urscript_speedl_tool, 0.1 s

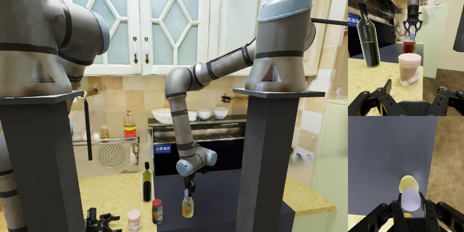R 86 665 858, 0 100 0, 28 0 -96, 43. L -281 764 736, 89 22 39, 40 0 -91, 87. Camera 815, 0 23 97, 100 0 0

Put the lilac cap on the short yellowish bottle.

speedl(in_tool([-0.001, 0.001, 0.009, 0.00, 0.00, 0.00]), a=5) # right
rq_move(247) # right
speedl(in_tool([0.000, 0.000, 0.000, 0.00, 0.00, 0.00]), a=5) # left
rq_move(0) # left
